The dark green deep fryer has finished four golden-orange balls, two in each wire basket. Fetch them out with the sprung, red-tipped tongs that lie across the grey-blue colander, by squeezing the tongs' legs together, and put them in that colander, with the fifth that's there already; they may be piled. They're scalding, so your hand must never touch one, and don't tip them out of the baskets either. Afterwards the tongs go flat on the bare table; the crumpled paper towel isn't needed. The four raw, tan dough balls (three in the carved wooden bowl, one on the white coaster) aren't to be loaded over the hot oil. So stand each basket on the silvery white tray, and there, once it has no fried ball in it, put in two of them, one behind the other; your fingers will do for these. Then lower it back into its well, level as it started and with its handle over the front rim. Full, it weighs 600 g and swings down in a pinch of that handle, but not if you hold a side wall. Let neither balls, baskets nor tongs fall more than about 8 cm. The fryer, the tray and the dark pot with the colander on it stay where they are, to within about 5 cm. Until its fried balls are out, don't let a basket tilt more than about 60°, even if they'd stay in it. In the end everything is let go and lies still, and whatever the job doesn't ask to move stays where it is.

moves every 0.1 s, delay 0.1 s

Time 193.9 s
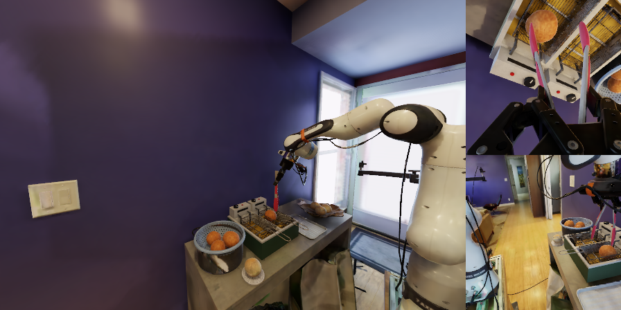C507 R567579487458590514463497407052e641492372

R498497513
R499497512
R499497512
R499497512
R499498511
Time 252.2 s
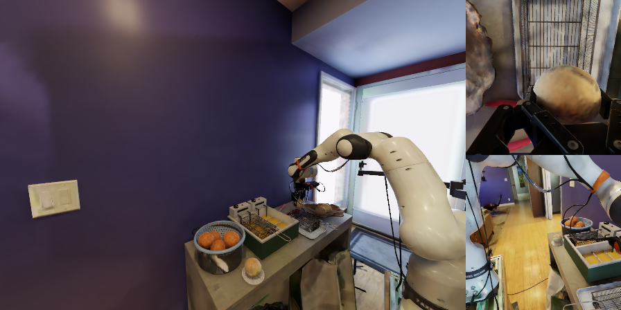C507 R618628514501600500417500445069e636512407

hold
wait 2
R500505499
R500511499
R501528500
R501543500
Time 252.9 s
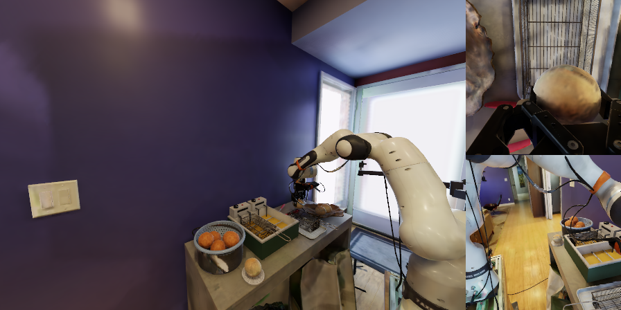C507 R618629514501600499417500445069e635513408

R500553502
R499557503
R498551503
R497542503502500502490
R496529504503500503490
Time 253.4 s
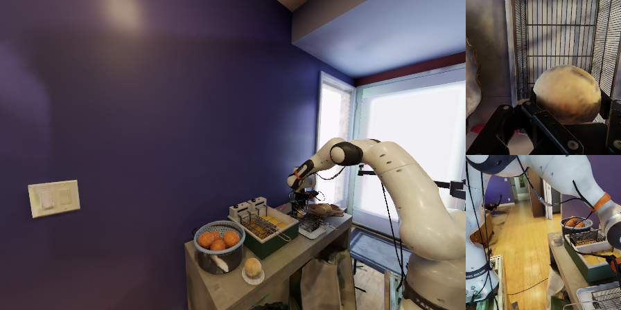C507 R619647513503600497417501445069e634520414

R495519505503499503490
R495509505503499503490
R495504505502499503490
R495501505502500503490
R496500504502500503490
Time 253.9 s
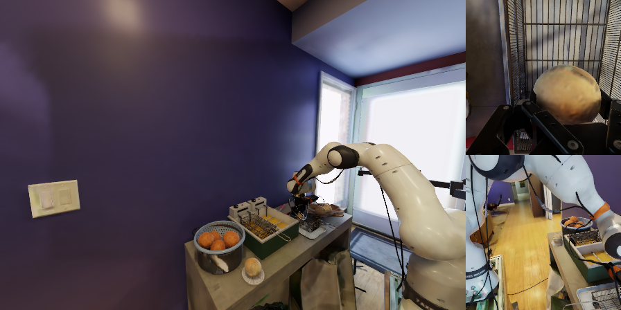C507 R619654514503600498417502445069e633524416

R496501503502500503490
R496502502502500503490
R497502502502499503490
R498502501
hold
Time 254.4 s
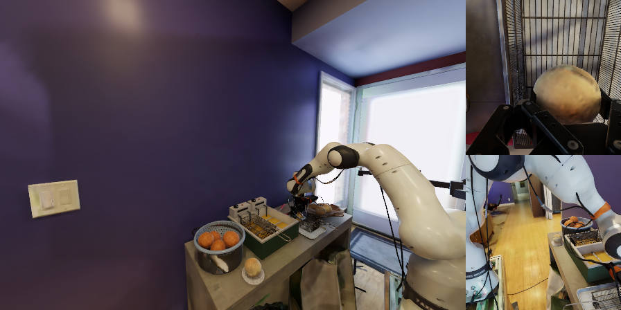C507 R618654515501600499417501445069e633524417

R501500498
R500500497
R500499497
R500499497
R500499497
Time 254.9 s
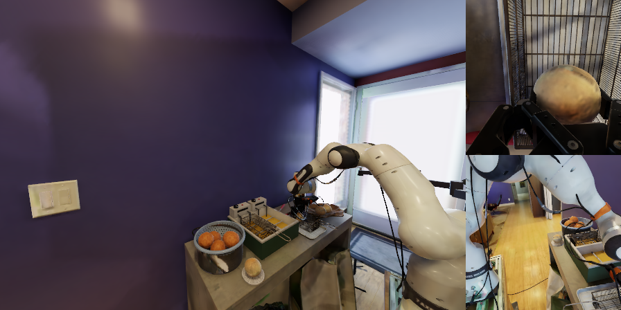C507 R618654515500600500417500444069e634524417

R500499497
R500498497
R500498497500500500514
R500499497499500500511
R500499497499500500511
R500498499500500500505
hold
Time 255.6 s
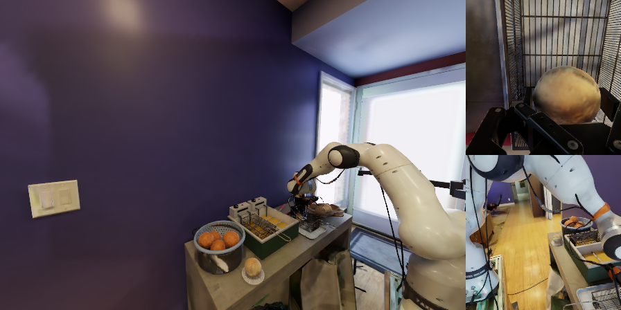C507 R618654514500600500417500444081e634524417

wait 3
R501502500
hold
hold
R501494501
R501487501
R501468501
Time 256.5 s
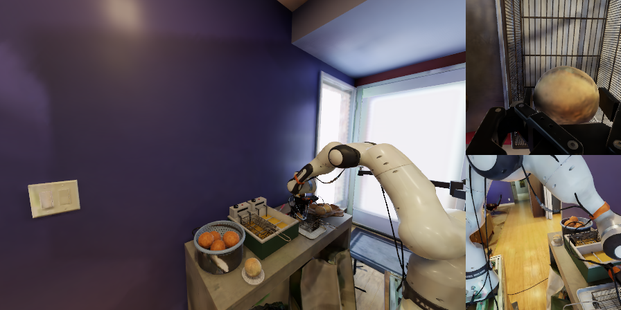C507 R618653514500600500417500444080e634522416

R501450500
R504435498498502499500
R508426498498504499500
R520438502498510498500
R531454507499517498500
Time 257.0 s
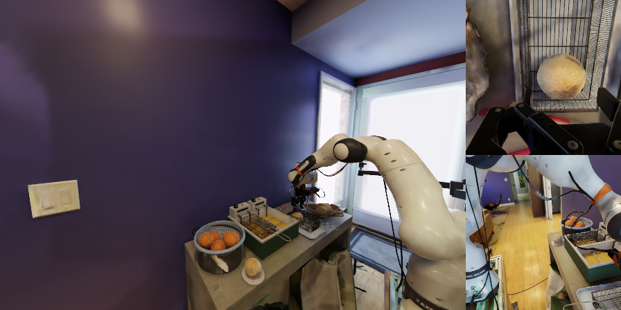C507 R620632516499600501416499446080e637515410

R546476514499525498500
R556492520498531498500
R562500524498535499500
R563502528498536499500
R562503531498537499500
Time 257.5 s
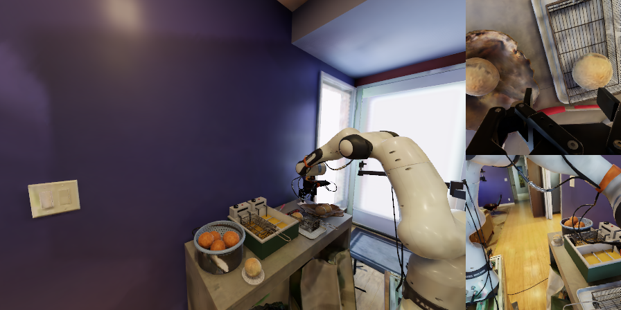C507 R642625520500600501402500479080e641513409

R560504533498537499500
R555504533498535499500
R551504532498533499500
R541504529498528499500
R534504526498524499500
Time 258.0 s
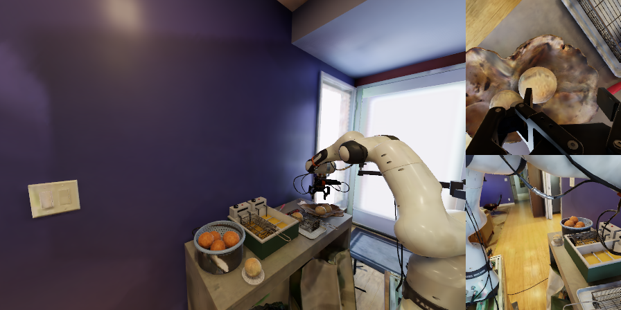C507 R663624527499600501401499517080e646518414

R522505521498517499500
R514505518498513499500
R505505514498508499500
R501504511498506499500
R498504509498504499500
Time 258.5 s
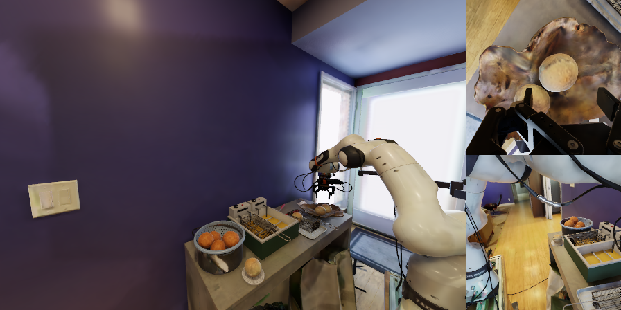C507 R671624531499600501406499533080e649522418

R498503507498503499500
R499503507499503499500
R499503506499503499500
R499503506
R499501506
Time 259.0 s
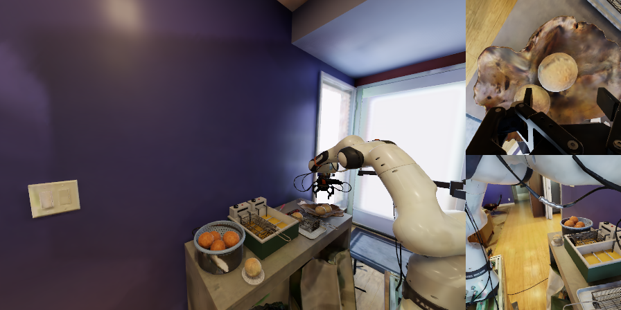C507 R671625532499600500407499536080e649524419

R500500505
R500498503
R501498501
R500498499
R500499498
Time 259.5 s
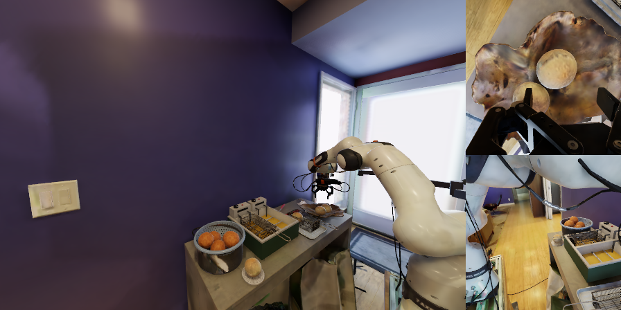C507 R671625534500600500407500537080e649526420

R500500498
R499500498
R499500498
R499500498
R500500498
R500500498
R500500498
R500506498499500500507
R499511498499500500507
R499528498500500500505
R499543499
R499555502
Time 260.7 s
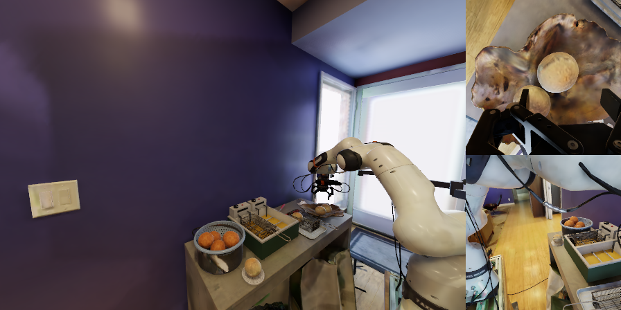C507 R671630532500600498407501537088e648528421

R499561504
R498556506
R499549507
R499534507
R500523508503499501500
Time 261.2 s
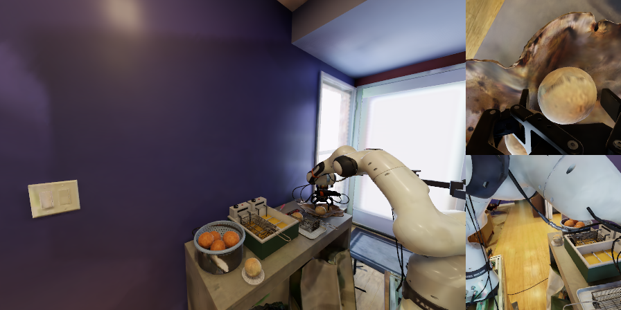C507 R671649531502600497407503537088e648534425

R500512509503499502500
R499505509503499502500
R499502510503499502500
R499501510503499502500
R499501510503499502500
R499502510503499502500
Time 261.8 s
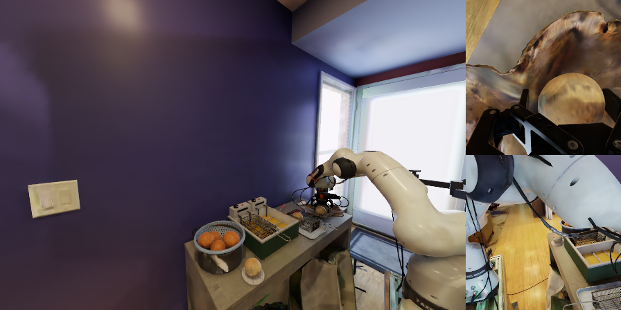C507 R671652531502600497407503537088e648536426

R500502509503499502500
R501502506
R501502504
R500502502
hold
